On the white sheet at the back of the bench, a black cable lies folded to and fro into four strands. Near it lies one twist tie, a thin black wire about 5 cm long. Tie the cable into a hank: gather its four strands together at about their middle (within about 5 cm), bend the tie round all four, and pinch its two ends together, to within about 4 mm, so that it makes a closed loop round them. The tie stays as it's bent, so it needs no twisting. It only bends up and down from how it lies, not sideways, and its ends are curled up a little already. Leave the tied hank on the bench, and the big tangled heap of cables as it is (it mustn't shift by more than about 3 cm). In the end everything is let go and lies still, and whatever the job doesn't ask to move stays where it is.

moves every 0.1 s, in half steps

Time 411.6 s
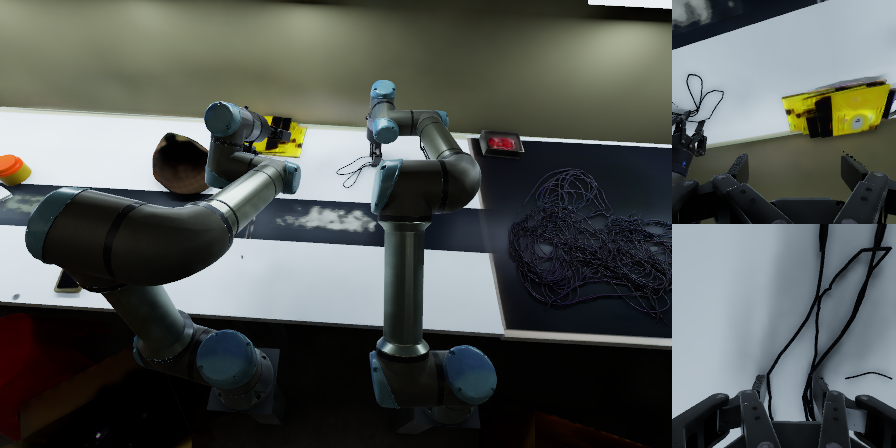C557 R544765497500600500506500400047 L461703468521573565405500532087

R500496500500500500495
hold
R500498500500500500495
R499498502500500500495
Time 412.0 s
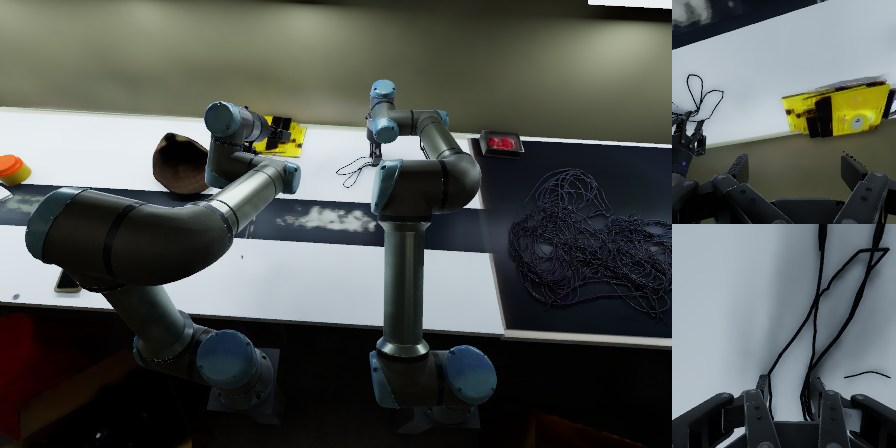C557 R544765497500600500506500400042 L461703468521573565405500532087

R499498502500500500489
R500498500500500500494
R501502498500500500487
R501502498500500500493
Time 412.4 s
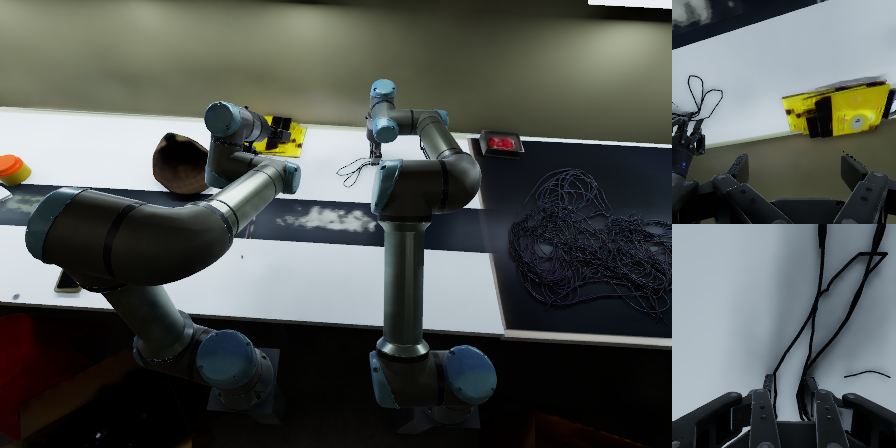C557 R544765497500600500506500400030 L461703468521573565405500532087

R500500500500500500494
hold
hold
hold
R500500500500500500493
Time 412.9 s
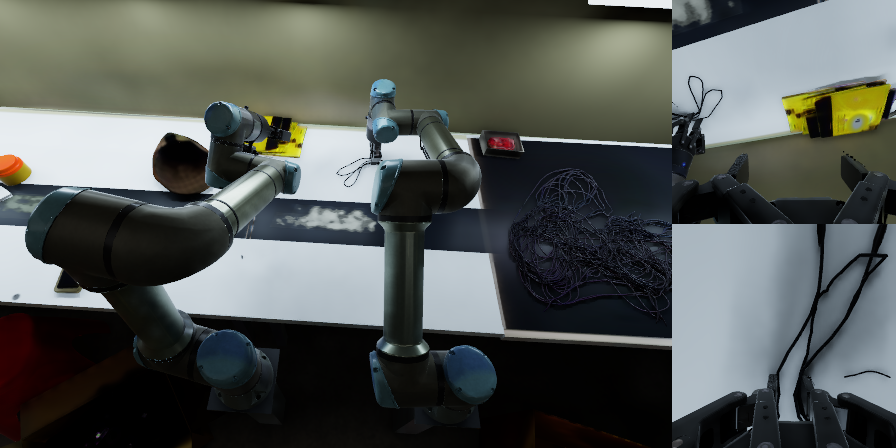C557 R544765497500600500506500400026 L461703468521573565405500532087

R500500500500500500493
R500500500500500500486
R500500500500500500492
R500500500500500500487
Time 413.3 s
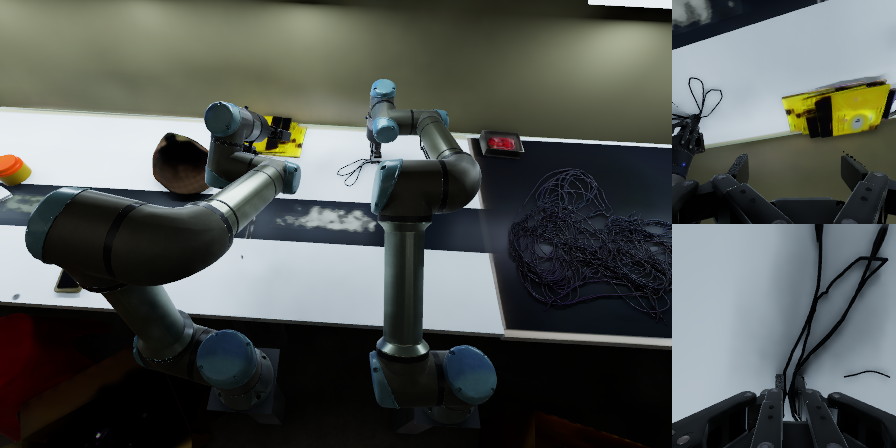C557 R544764497500600500506500400012 L461703468521573565405500532087

R501494503500500500493
R501498503500500500488
R501496503500500500493
R499500502500500500494
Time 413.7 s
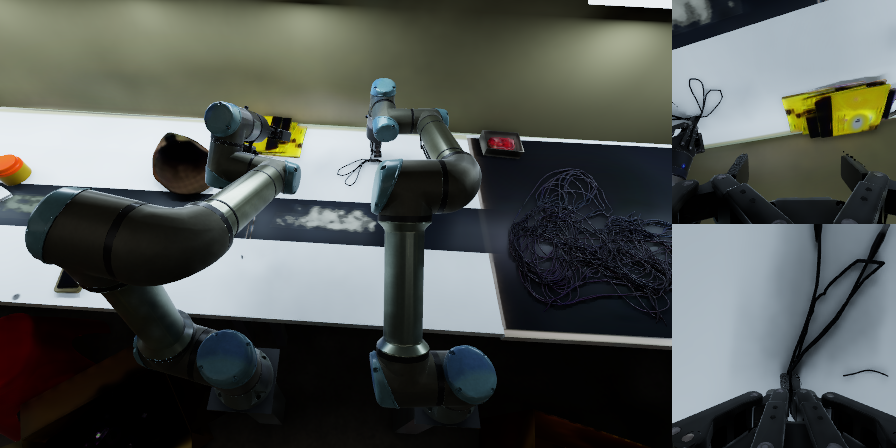C557 R544764497500600500506500400004 L461703468521573565405500532087

hold
hold
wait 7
R502492494
R502486488
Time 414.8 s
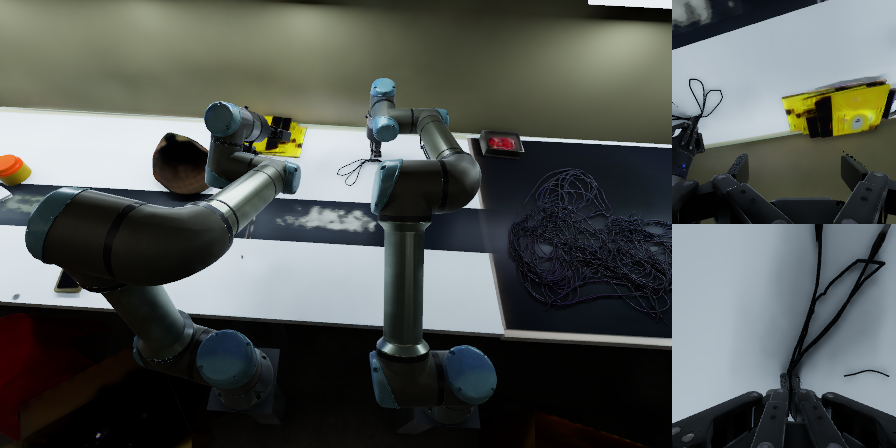C557 R544764497500600500506500400004 L461703468521573565405500532087

R502484486
R503488490
R502494492
R502494492
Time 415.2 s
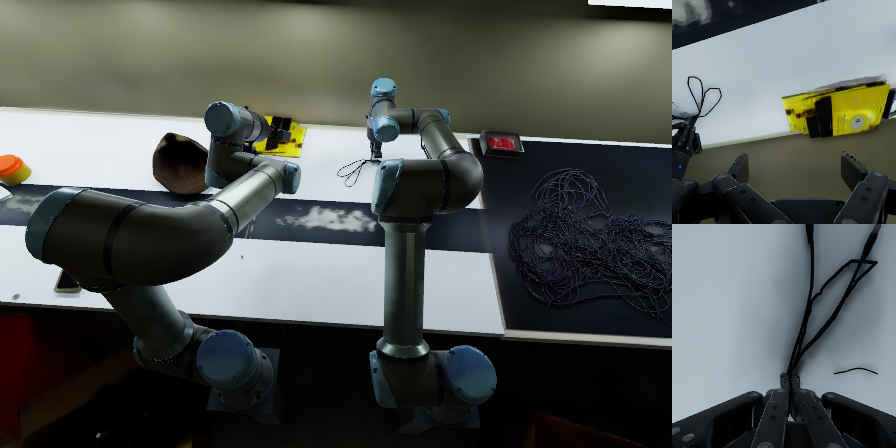C557 R544762495500600500506499400004 L461703468521573565405500532087

R504494493
R504494493
R504494493
R504494495
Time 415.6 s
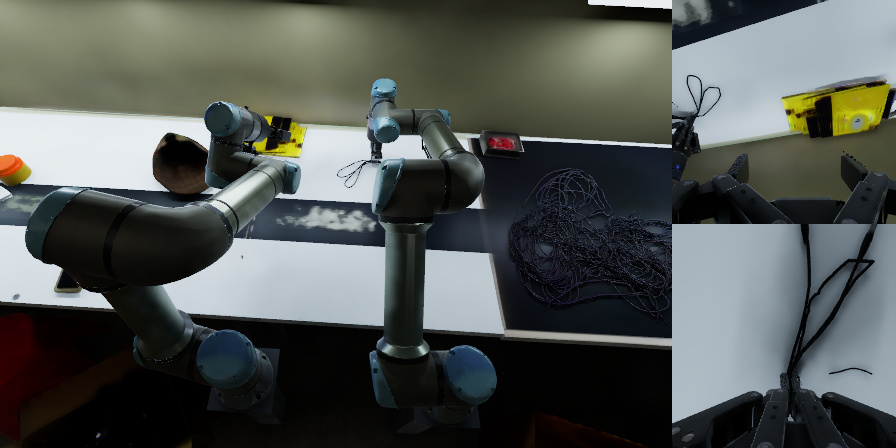C557 R544762494500600500506500400004 L461703468521573565405500532087

R504494495
R504494495
R504494493
R504494495
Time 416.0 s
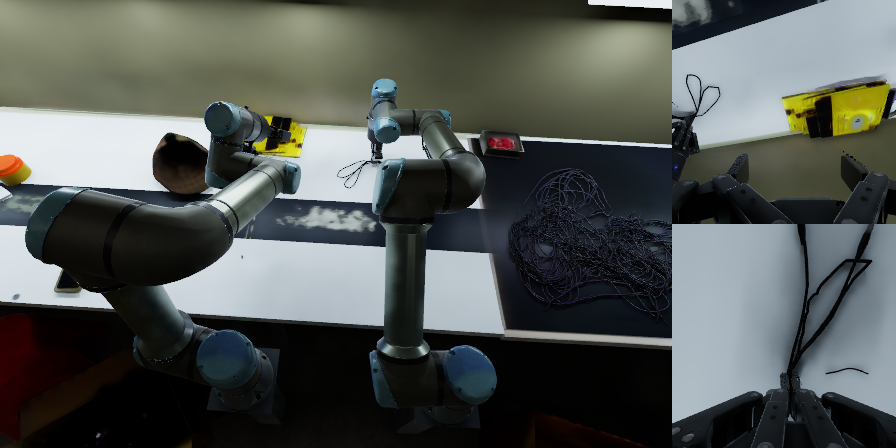C557 R545762493500600500506500400004 L461703468521573565405500532087

R504494495
R504494495
R504496495
R503496497
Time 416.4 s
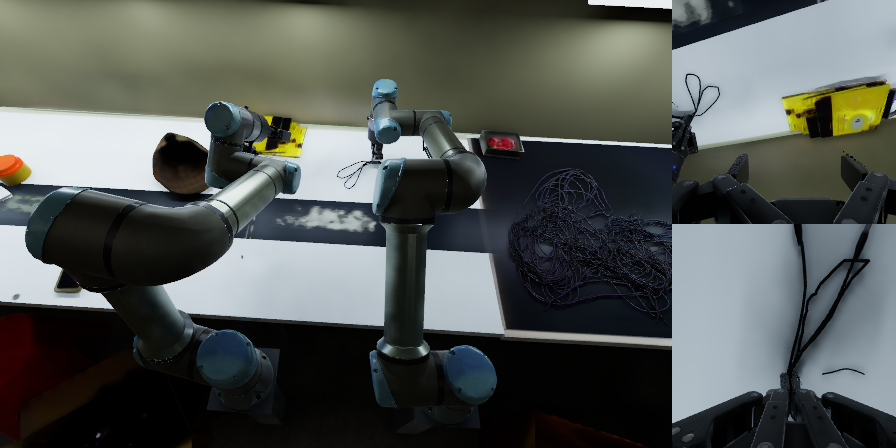C557 R545761493500600500506500400004 L461703468521573565405500532087

R503496499
R503496499
hold
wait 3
R504500489
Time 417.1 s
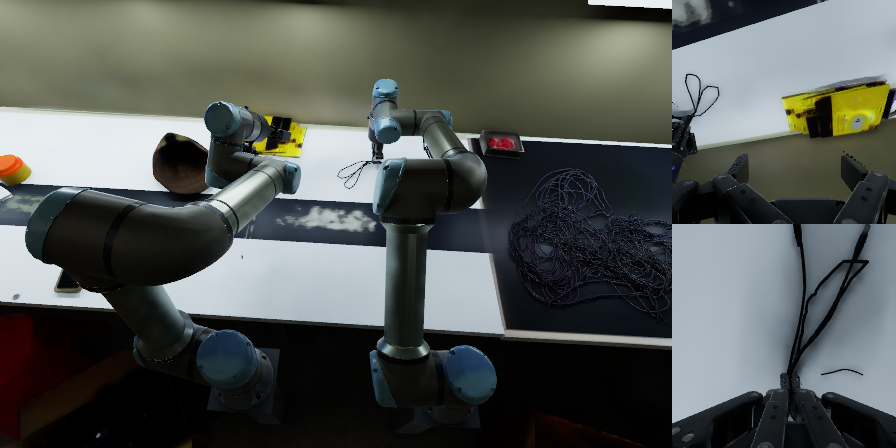C557 R545761492500600500506500400004 L461703468521573565405500532087

R505500477
R508500469
R507500471
R507500473
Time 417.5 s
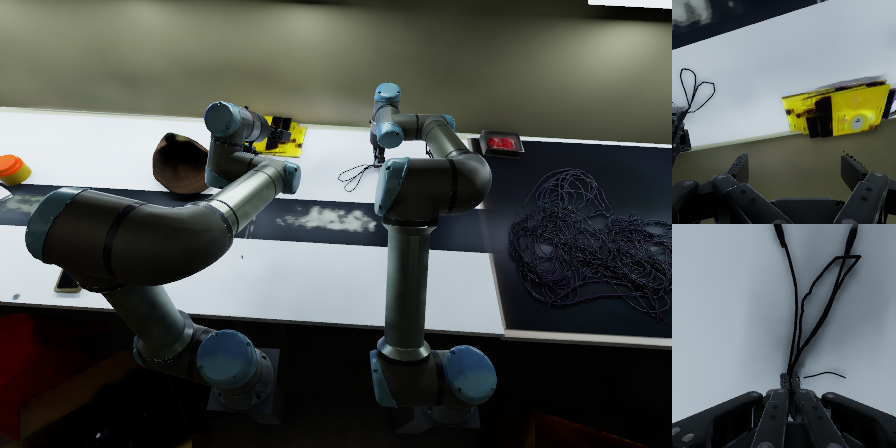C557 R547761487500600500506500400004 L461703468521573565405500532087

R504500480
R503500484
R503500484
R504500480
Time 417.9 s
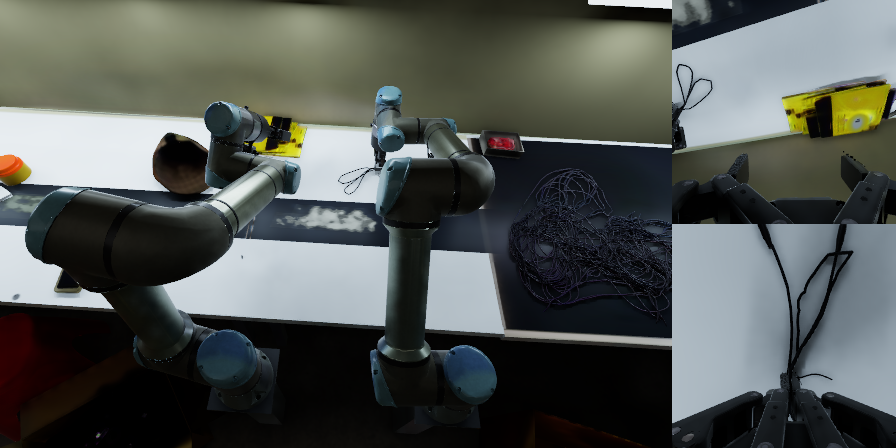C557 R547761484500600500506500400004 L461703468521573565405500532087

R504500482
R505500485
R504500487
R504500489
